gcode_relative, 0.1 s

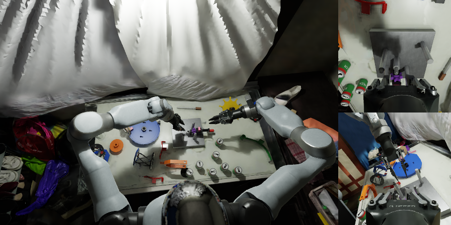R 473 -220 207, -3 91 -41, 90 -16 -42, 25. L 481 -72 129, -2 -50 -86, 100 0 -2, 38. Camera 14 46 1230, 46 -3 -89, -8 -100 0

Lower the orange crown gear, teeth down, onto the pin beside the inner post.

T2 G91 G1 X-2.0 Y9.2 Z0.7 A-0.1 B0.1 C-0.4 S38.7
